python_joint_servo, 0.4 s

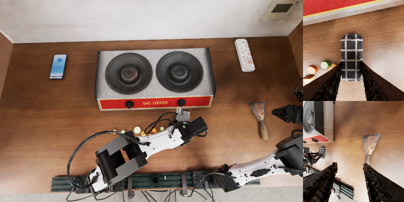R joints -62 116 101 -89 -34 -60, 245 -503 163, 40 43 -81, 1 -88 -47, 54. L joints -65 116 74 -35 -17 -50, 222 -101 31, 35 -7 -93, -21 -98 -1, 45. Camera 31 23 899, 36 -1 -93, -3 -100 -1
right.servo_j([-1.080, 2.024, 1.770, -1.554, -0.593, -1.049])
right.gripper.move(0.054)
left.servo_j([-1.137, 2.016, 1.295, -0.617, -0.297, -0.880])
left.gripper.move(0.045)

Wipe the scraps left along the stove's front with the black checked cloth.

left.servo_j([-1.115, 1.843, 1.086, -0.687, -0.350, -1.183])
left.gripper.move(0.000)
